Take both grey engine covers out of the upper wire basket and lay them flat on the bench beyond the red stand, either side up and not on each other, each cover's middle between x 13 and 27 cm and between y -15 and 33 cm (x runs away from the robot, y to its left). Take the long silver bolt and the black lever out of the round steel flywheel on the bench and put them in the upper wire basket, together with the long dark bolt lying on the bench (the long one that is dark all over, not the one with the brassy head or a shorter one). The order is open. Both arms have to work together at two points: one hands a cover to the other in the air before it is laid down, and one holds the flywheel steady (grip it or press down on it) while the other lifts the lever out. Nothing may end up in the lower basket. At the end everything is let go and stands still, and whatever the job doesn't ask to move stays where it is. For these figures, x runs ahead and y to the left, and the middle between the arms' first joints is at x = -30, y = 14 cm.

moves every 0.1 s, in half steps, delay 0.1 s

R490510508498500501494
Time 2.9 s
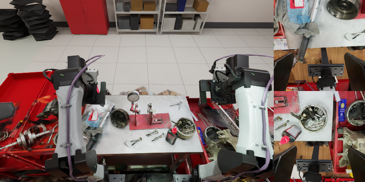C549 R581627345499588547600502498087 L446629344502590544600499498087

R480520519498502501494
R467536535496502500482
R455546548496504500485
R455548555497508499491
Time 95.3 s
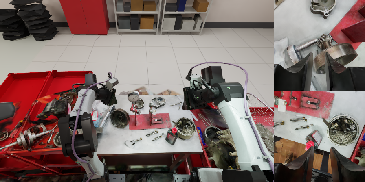C549 R556636346476583551596513525028 L465664375562563546568486428021

L491420418520512492500
L493422434520512492500
L503424432520512492500
L508430423519514494500
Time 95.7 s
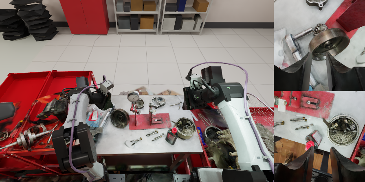C549 R556636346476583551596513525028 L459658364563562547566489425025

L509430410519512494500
L511432426521510494500
L522438426522512496500
L533444420521512498500
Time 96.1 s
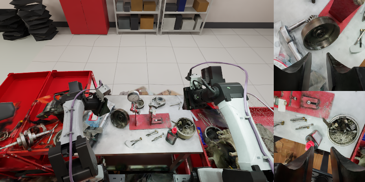C549 R556636346476583551596513525028 L458655354563561548564493424025

L537446410522512500500
L532446429521510498500
L542452433521508498500
L553462433520508501500
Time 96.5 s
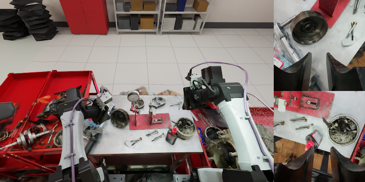C549 R556636346476583551596513525028 L461651341562561549561501421025

L564464423520508503500
L553460440518506501500
L555468448514502503500
L560480452508500503500
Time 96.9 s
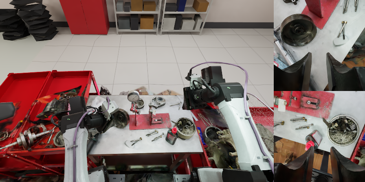C549 R556636346476583551596513525028 L469649330563560550556509418025

L573484447509500505500
L552472468515494505500
L550472486517490504500
L557474497516486502500
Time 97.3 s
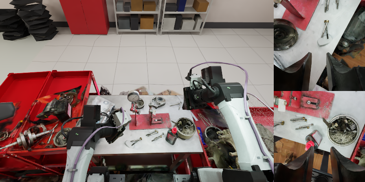C549 R556636346476583551596513525028 L480651320562565544549511414025

L573476494518488501500
L554466506520482496500
L555462519521476494500
L564460524522474491500
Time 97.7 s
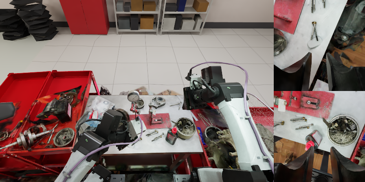C549 R556636346476583551596513525028 L490655314558571540543515411025

L584462516520480490500
L569462522517478484500
L571464527515476483500
L583460525516480481500
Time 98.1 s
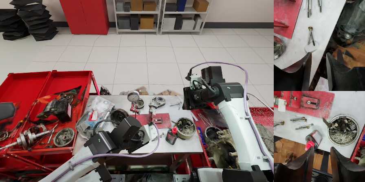C549 R556636346476583551596513525028 L499657312553574541540520411025

L603460515514486481500
L591452517514486477500
L594440520515484473500
L604432517516486470500
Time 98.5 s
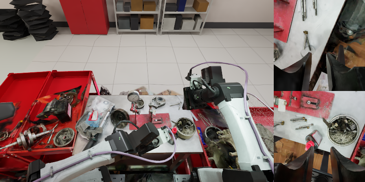C549 R556636346476583551596513525028 L509664311545579542539525411025

L623434511514490471500
L606438511511490470500
L603440510510490470500
L609440508510490470500
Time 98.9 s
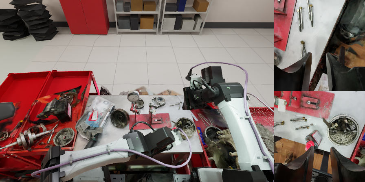C549 R556636346476583551596513525028 L520664310543579543537528412025

L626442503510492470500
L609446504507492469500
L608444506506490467500
L613442507506490467500
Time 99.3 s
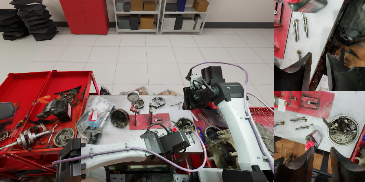C549 R556636346476583551596513525028 L532666309541580544536530411025

L631444504506490467500
L611446503506492467500
L607454515506490467500
L607458526506490465500
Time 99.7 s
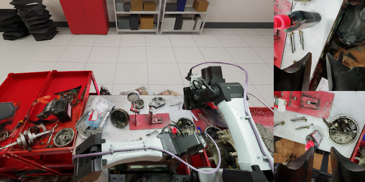C549 R556636346476583551596513525028 L543667309541580544536530412025

L624464534504492466500
L606460529504492466500
L603462536504494466500
L601464548504494468500
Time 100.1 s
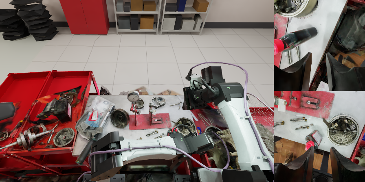C549 R556636346476583551596513525028 L553672311541579545536531412025

L610470559504494468500
L597468549503496469500
L591474545503498469500
L591474543503500469500
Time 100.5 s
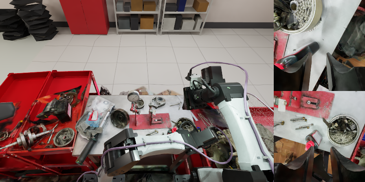C549 R556636346476583551596513525028 L562677319540579547540531414025

L593476544503502469500
L585476541503502471500
L579470535503502471500
L574462529503502469500
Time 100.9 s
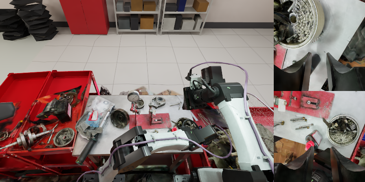C549 R556636346476583551596513525028 L567683325540579547540531414025

L571460526503502469500
L565458523503502471500
L564458524503502471500
L563458522503502471500
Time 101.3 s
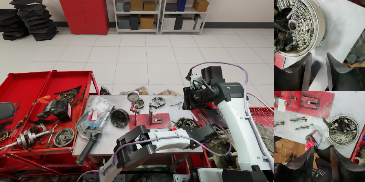C549 R556636346476583551596513525028 L569685327540579547540530414025

L561458523503502471500
L563458522503502471500
L561452519503502471500
L559452519503502471500
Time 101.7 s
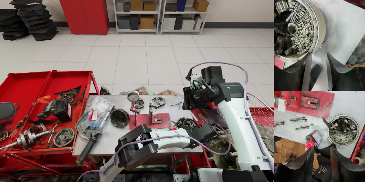C549 R556636346476583551596513525028 L570686328541579546540530413025

L557454518504500473500
L554454517504500473500
L552454516502500473500
L548454513502500473500
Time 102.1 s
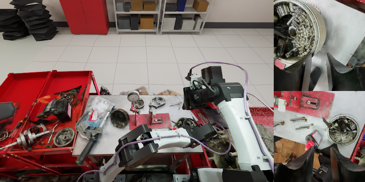C549 R556636346476583551596513525028 L571686328542578547540530414025

L548454513503500475500
L548454513503500475500
L549454510503500475500
L549456510503500475500
L549454510503500475500
L549454510503500475500
L549454510503500475500
L549454510503500475500
L549454510503500475500
L545458510501500476500
L533468506501500480500
